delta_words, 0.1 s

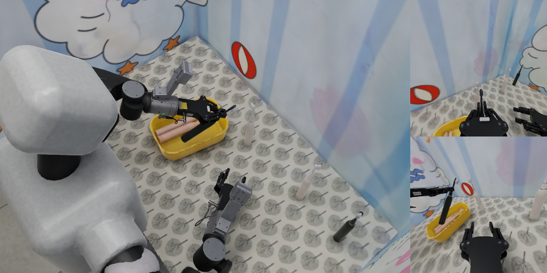R 87 1016 486, 29 25 92, 88 32 -36, 46. L 49 917 644, 93 35 7, 10 -6 -99, 10. Camera 1118, 0 85 52, 100 0 0

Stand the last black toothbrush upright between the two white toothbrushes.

R left 21 up 7 away 17 tipaway 1 ccw 3 tipleft 2 open 1 L left 3 up 1 near 7 cw 2 tipright 3 close 10
